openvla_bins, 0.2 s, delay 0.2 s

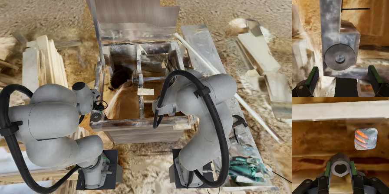R 147 112 1229, -1 52 86, 100 -5 4, 38. L -369 114 1150, -2 51 86, 99 -11 9, 91. Camera 1224, -1 -50 -86

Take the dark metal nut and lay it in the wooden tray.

128 128 128 128 128 128 0 128 128 128 128 128 128 254
